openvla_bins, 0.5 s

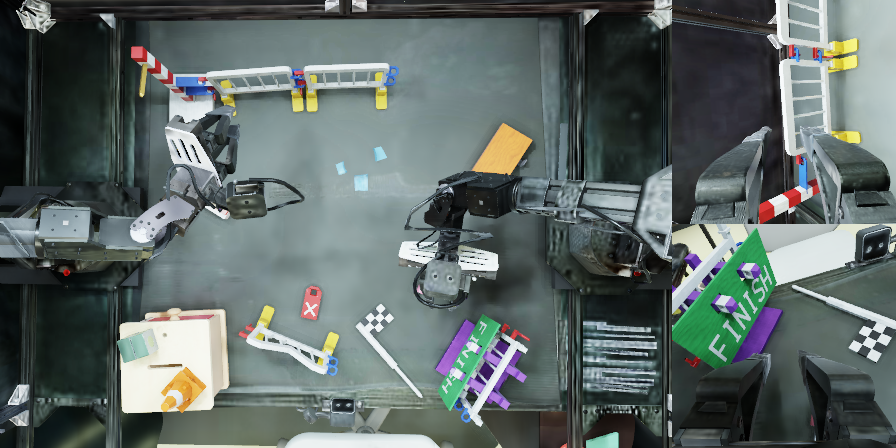R 180 135 760, 2 87 50, -96 -13 26, 23. L -153 -150 654, 39 -76 53, 4 58 81, 22. Camera 853, -3 -2 -100

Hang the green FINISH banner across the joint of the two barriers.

145 150 90 162 171 88 90 105 167 107 73 166 126 89
